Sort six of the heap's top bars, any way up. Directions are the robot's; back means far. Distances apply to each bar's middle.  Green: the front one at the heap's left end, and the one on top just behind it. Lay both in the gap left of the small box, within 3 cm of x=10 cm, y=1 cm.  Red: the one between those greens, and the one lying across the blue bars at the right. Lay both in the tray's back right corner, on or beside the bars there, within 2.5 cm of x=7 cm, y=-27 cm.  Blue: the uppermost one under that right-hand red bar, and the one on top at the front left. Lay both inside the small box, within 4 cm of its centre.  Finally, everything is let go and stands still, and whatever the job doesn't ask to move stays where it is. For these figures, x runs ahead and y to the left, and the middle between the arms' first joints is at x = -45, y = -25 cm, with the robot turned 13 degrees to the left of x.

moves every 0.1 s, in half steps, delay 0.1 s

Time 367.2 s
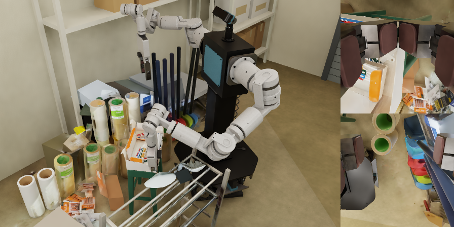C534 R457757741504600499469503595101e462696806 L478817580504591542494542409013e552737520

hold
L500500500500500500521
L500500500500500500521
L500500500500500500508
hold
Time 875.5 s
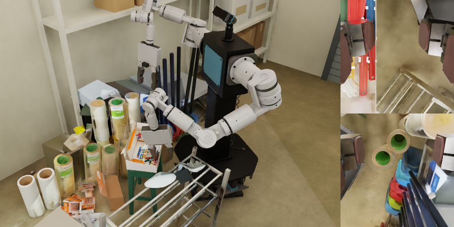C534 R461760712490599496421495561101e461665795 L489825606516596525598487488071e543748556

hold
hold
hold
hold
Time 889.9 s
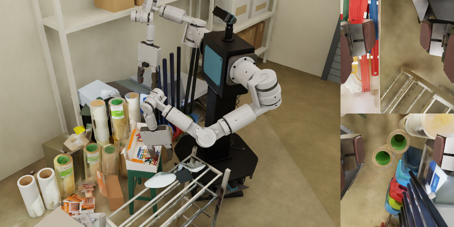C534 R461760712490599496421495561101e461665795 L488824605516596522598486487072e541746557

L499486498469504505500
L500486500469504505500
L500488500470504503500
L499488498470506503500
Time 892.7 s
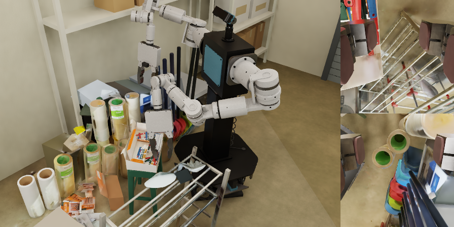C534 R461760712490599496421495561101e461665795 L488819602509594466598486488070e533736586

hold
hold
hold
hold
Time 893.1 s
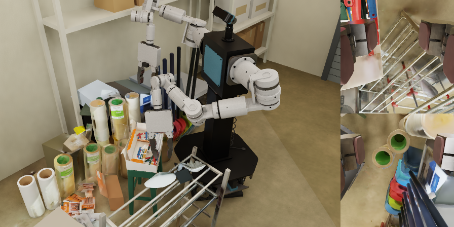C534 R461760712490599496421495561101e461665795 L488819602509594466598486488071e533736586

hold
hold
hold
hold
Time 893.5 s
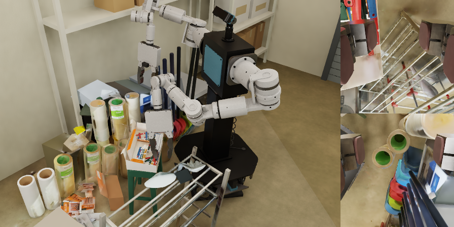C534 R461760712490599496421495561101e461665795 L488819602509594466598486488072e533736586

hold
hold
hold
hold
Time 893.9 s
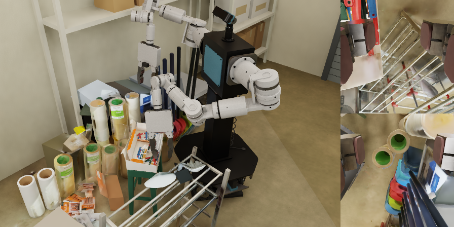C534 R461760712490599496421495561101e461665795 L488819602509594466598486488073e533736586

hold
hold
hold
hold
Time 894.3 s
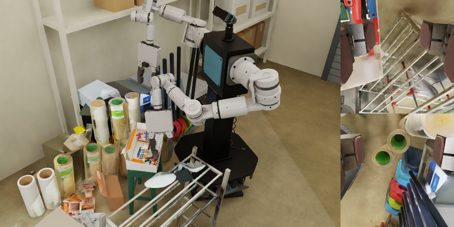C534 R461760712490599496421495561101e461665795 L488819602509594466598486488072e533736586

hold
hold
hold
hold
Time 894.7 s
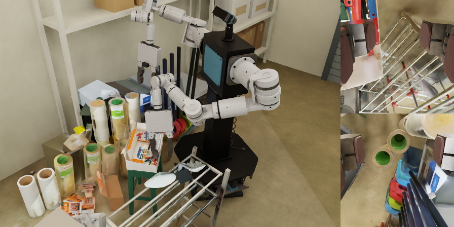C534 R461760712490599496421495561101e461665795 L488819602509594466598486488070e533736586

hold
hold
hold
hold
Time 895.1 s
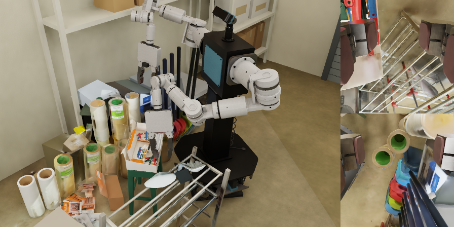C534 R461760712490599496421495561101e461665795 L488819602509594466598486488070e533736586

hold
hold
hold
hold
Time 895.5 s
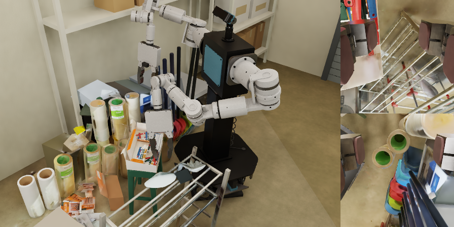C534 R461760712490599496421495561101e461665795 L488819602509594466598486488071e533736586

hold
hold
hold
hold
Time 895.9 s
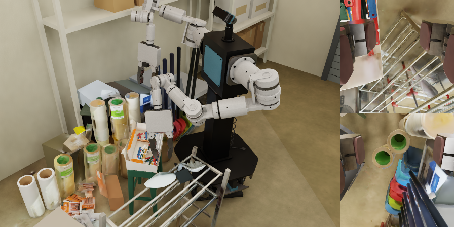C534 R461760712490599496421495561101e461665795 L488819602509594466598486488073e533736586

hold
hold
hold
hold
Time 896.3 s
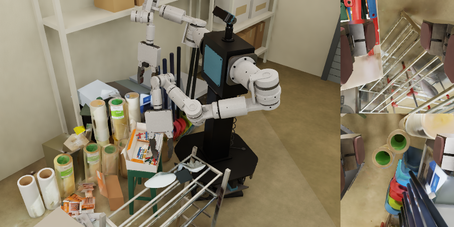C534 R461760712490599496421495561101e461665795 L488819602509594466598486488073e533736586

hold
hold
hold
hold
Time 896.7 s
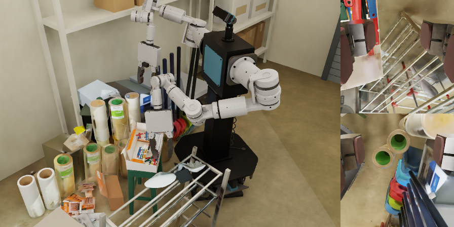C534 R461760712490599496421495561101e461665795 L488819602509594466598486488071e533736586

hold
hold
hold
hold
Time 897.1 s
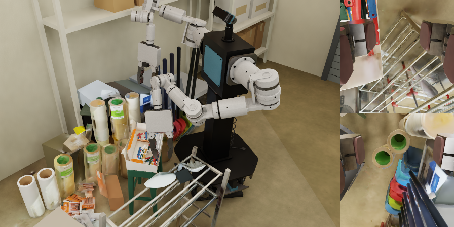C534 R461760712490599496421495561101e461665795 L488819602509594466598486488070e533736586

L500500500500500500505
hold
hold
hold
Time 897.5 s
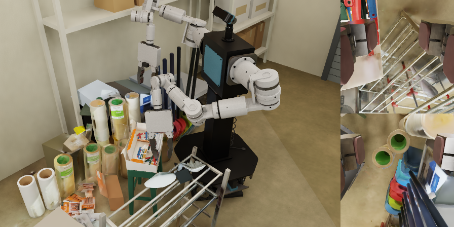C534 R461760712490599496421495561101e461665795 L488819602509594466598486488070e533736586

hold
hold
hold
hold
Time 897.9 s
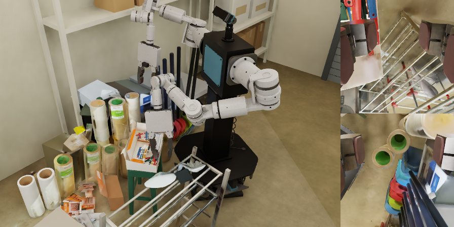C534 R461760712490599496421495561101e461665795 L488819602509594466598486488071e533736586

hold
L500502504510498498500
L500502509521496497500
L500502509528496498500
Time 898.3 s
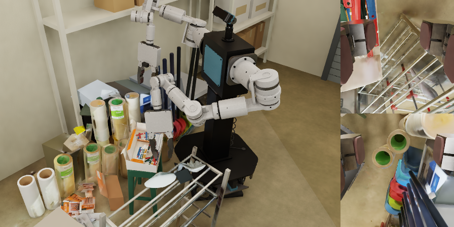C534 R461760712490599496421495561101e461665795 L488819602510595471598486488073e534737583

L500502509531496496500
L499504507531494496500
L499506507531494496500
L503508505529496495500
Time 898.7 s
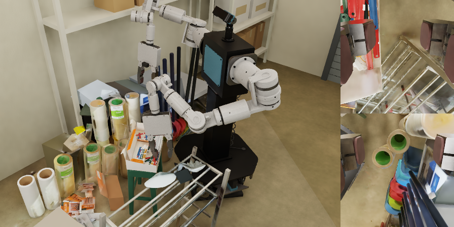C534 R461760712490599496421495561101e461665795 L488820604513599493598486488073e535740572

L502508504524496495500
L502508504519496498500
L501506502515496499500
L502506504515498499500
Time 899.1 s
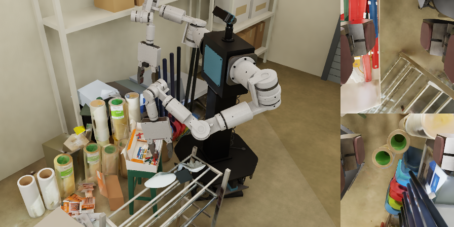C534 R461760712490599496421495561101e461665795 L488821605515598510598486488073e538743563

L501506502514498498500e509506467
L503506501512498497500e508504470
L499504498506498499500
L500504500506498499500
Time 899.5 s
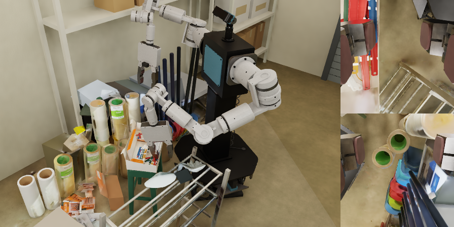C534 R461760712490599496421495561101e461665795 L489822606516597519598486488071e540744558

L503504501506500499500
L503504501506500499500
L503504501506498499500
L502504499508498498500
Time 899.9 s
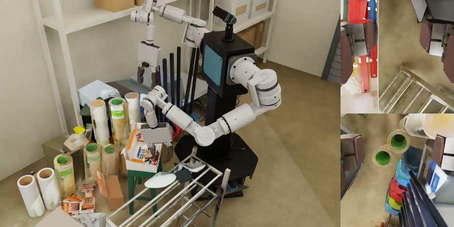C534 R461760712490599496421495561101e461665795 L489823606516596523598486488071e541745556

L502504499506498499500
L500504500
L503504501504500500500
L504504500
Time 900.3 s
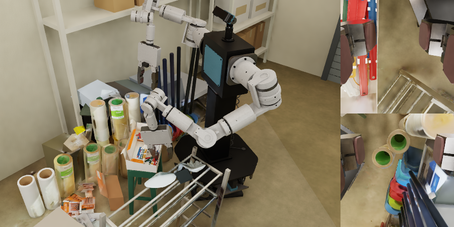C534 R461760712490599496421495561101e461665795 L489824606516595527598486488070e542746555

L504504498
hold
L502500499
L502500499
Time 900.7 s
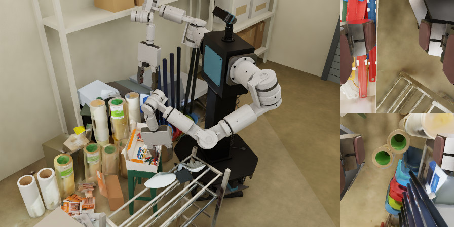C534 R461760712490599496421495561101e461665795 L489824607516594529598487488071e543747554

hold
hold
hold
hold
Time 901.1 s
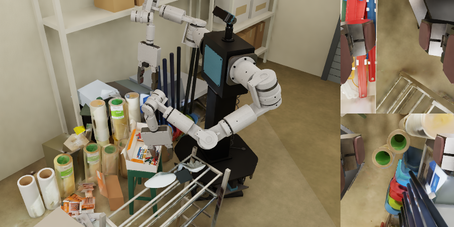C534 R461760712490599496421495561101e461665795 L489824606516594529598487488072e543747554

hold
hold
L498500501
hold
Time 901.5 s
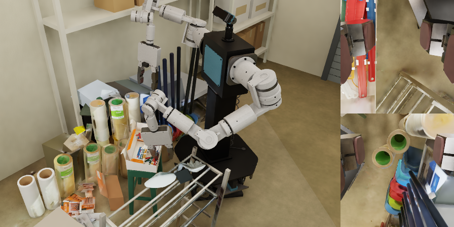C534 R461760712490599496421495561101e461665795 L489824606516594529598487488072e543747554

L496500502
hold
hold
L497502499
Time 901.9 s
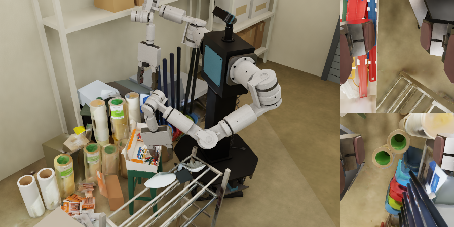C534 R461760712490599496421495561101e461665795 L489824606516594529598487489073e543747554

L496502497
hold
hold
L497502499
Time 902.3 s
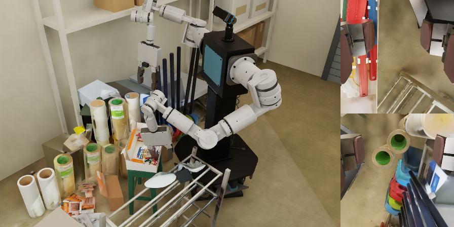C534 R461760712490599496421495561101e461665795 L489825606516594529598487489072e543747554

hold
hold
hold
hold
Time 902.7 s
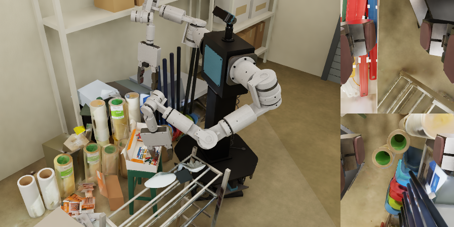C534 R461760712490599496421495561101e461665795 L489825606516594529598487488071e543747553

hold
hold
hold
hold
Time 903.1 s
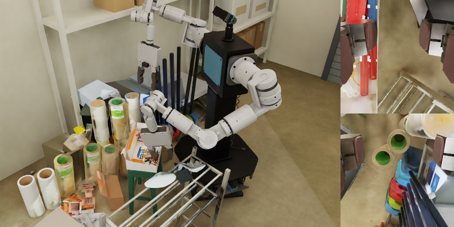C534 R461760712490599496421495561101e461665795 L489825606516594529598486488070e543747553

hold
hold
hold
hold
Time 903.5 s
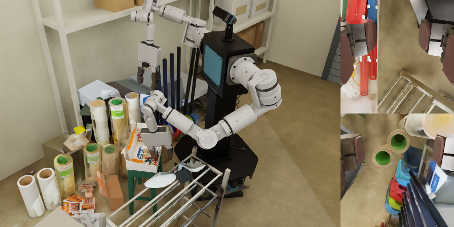C534 R461760712490599496421495561101e461665795 L489825606516594529598486488071e543747553

hold
hold
hold
hold
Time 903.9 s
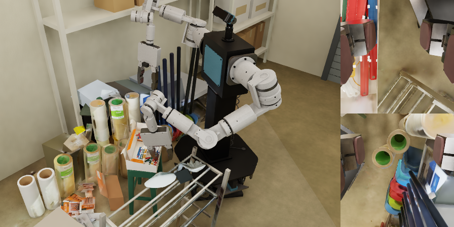C534 R461760712490599496421495561101e461665795 L489825606516594529598486488072e543747553

hold
hold
hold
hold
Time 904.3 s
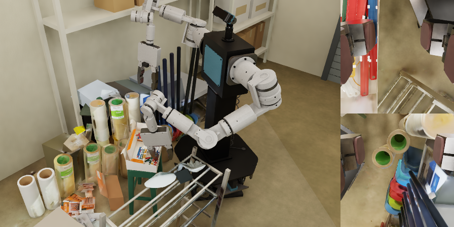C534 R461760712490599496421495561101e461665795 L489825606516594529598487488072e543747553

hold
hold
hold
hold
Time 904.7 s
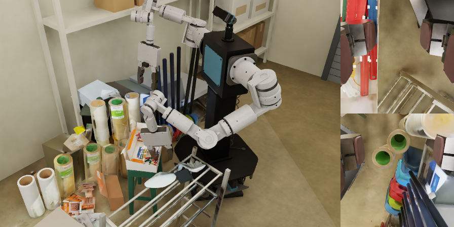C534 R461760712490599496421495561101e461665795 L489825606516594529598487488071e543747553

hold
hold
hold
hold
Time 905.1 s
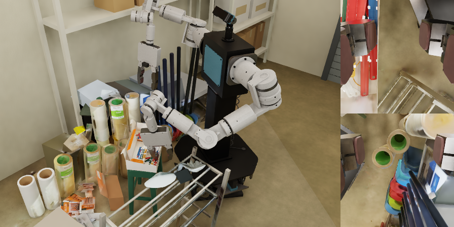C534 R461760712490599496421495561101e461665795 L489825606516594529598487488070e543747553

hold
hold
hold
hold
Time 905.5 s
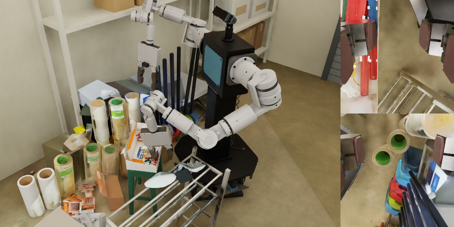C534 R461760712490599496421495561101e461665795 L489825606516594529598487488072e543747553

hold
hold
hold
hold
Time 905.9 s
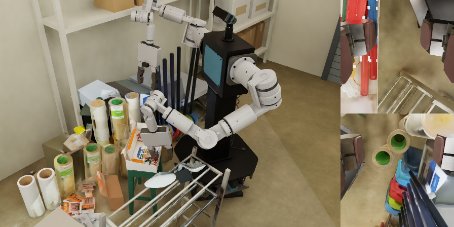C534 R461760712490599496421495561101e461665795 L489825606516594529598487488073e543747553

hold
hold
hold
hold
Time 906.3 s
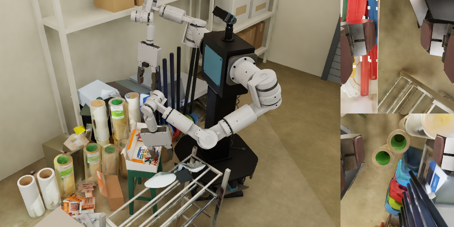C534 R461760712490599496421495561101e461665795 L489825606516594529598487488072e543747553

hold
hold
hold
hold
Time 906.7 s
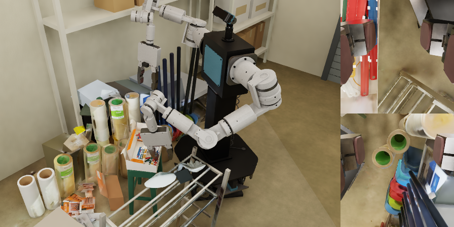C534 R461760712490599496421495561101e461665795 L489825606516594529598487488071e543747553

hold
hold
hold
hold
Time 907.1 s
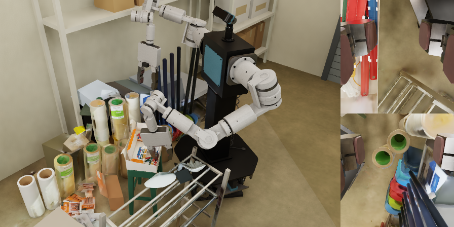C534 R461760712490599496421495561101e461665795 L489825606516594529598487488070e543747553

hold
hold
hold
hold
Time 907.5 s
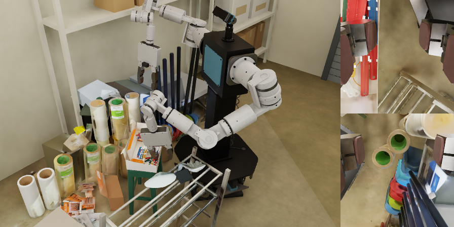C534 R461760712490599496421495561101e461665795 L489825606516594529598487488071e543747553

hold
hold
hold
hold
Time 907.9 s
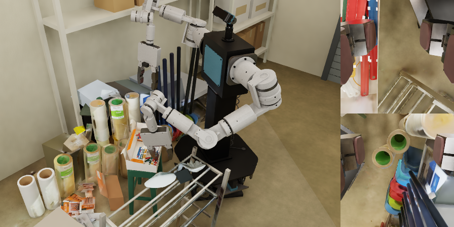C534 R461760712490599496421495561101e461665795 L489825606516594529598487488072e543747553

hold
hold
hold
hold
